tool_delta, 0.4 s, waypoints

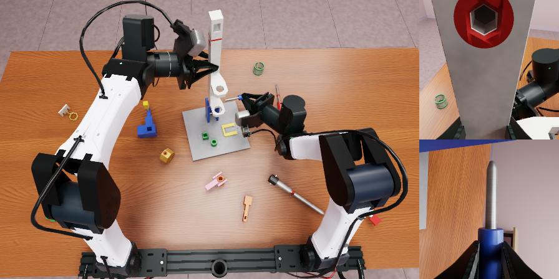R 119 685 423, -64 24 73, -7 -96 26, 17. L 9 490 399, 93 27 23, 25 -1 -97, 24. Camera 795, 1 93 38, 100 -1 0

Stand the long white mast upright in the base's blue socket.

R500500500500500500483 L491500503500500500476
